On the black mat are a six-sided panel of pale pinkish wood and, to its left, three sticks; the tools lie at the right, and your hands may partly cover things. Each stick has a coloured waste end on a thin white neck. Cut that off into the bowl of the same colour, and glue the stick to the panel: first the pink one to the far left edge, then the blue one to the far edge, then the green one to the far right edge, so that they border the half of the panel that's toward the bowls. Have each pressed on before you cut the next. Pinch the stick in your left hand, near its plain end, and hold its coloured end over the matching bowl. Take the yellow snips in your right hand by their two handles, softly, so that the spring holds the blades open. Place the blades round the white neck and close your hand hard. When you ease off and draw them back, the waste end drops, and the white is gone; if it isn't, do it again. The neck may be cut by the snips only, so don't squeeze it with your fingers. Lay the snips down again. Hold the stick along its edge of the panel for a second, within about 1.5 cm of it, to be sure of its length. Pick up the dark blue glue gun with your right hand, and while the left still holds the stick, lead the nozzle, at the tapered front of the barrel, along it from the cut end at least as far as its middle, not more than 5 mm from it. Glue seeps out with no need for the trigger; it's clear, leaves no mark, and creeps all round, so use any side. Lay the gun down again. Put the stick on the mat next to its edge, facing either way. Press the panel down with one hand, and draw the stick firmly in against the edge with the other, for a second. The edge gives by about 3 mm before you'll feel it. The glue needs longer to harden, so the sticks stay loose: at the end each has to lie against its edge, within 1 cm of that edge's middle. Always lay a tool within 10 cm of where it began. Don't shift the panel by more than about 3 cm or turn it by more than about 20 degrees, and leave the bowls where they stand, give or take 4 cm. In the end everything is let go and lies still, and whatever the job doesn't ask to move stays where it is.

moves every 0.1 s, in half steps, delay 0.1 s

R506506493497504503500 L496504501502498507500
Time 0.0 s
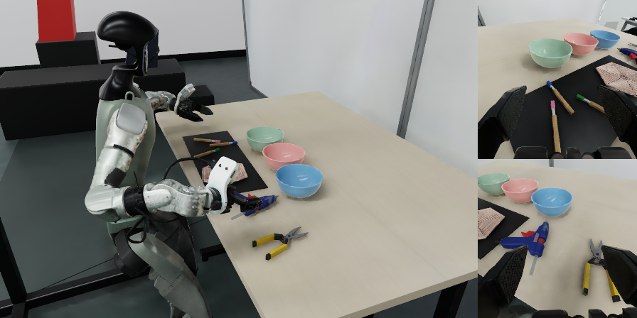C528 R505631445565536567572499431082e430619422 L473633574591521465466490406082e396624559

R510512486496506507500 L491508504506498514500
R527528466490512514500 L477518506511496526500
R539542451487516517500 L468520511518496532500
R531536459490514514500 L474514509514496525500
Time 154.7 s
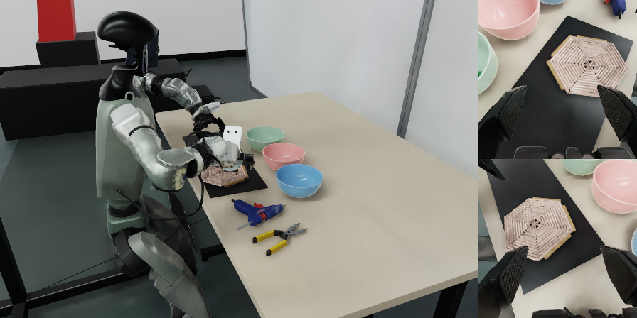C528 R497639495511561578599501486081e465600424 L484640537558563448433500426082e416602575

hold
hold
hold
hold
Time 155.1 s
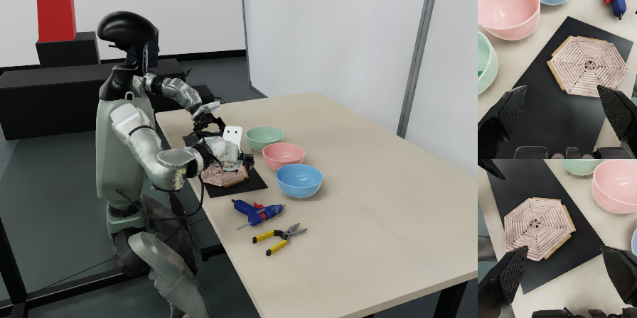C528 R497639495511561578599501486081e465600424 L484640537558562448434499425082e416602575

hold
hold
hold
hold
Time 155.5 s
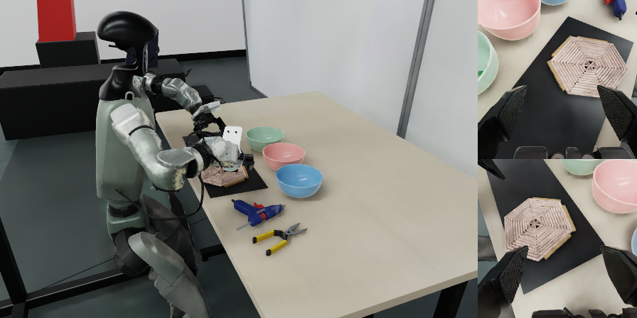C528 R497639495511561578599501486081e465600424 L484640537558562448434499425082e416601575

hold
hold
hold
hold
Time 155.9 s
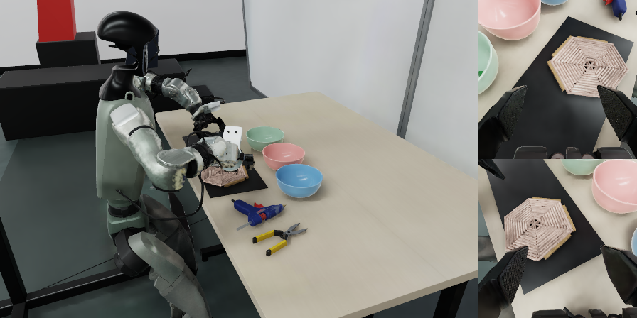C528 R497639495511561578599501486081e465600424 L484640537558562448434499425082e416601575

done
